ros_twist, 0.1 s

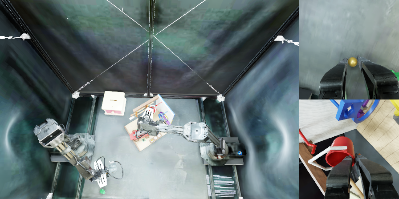R 218 -17 167, 63 -29 -72, -66 28 -70, 4. L -154 259 53, 10 -23 -97, -93 -37 -1, 15. Camera -209 9 1248, 44 -1 -90, 2 -100 2

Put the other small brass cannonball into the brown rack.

right_twist: {linear: {x: 0.029, y: -0.032, z: 0.028}, angular: {x: -0.12, y: -0.11, z: 0.03}}
right_gripper: {position: 0.000}
left_twist: {linear: {x: 0.000, y: 0.000, z: 0.000}, angular: {x: 0.00, y: 0.00, z: 0.00}}
left_gripper: {position: 0.000}
